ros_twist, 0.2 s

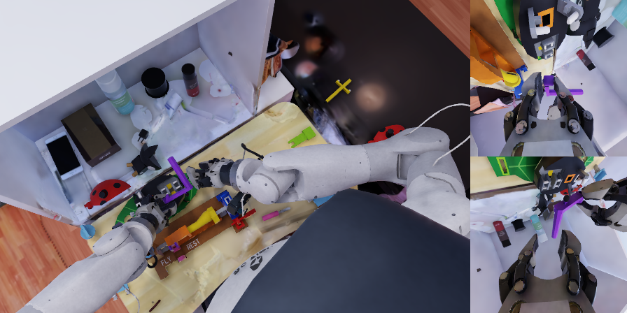R 403 -27 190, 61 48 -63, -27 87 41, 40. L 397 82 135, 40 -52 -76, 89 0 46, 20. Camera 131 39 1150, 25 -17 -95, -57 -82 0

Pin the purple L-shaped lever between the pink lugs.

right_twist: {linear: {x: 0.001, y: 0.000, z: 0.001}, angular: {x: 0.00, y: -0.01, z: 0.00}}
right_gripper: {position: 0.041}
left_twist: {linear: {x: 0.015, y: -0.024, z: -0.005}, angular: {x: -0.02, y: -0.03, z: 0.06}}
left_gripper: {position: 0.000}
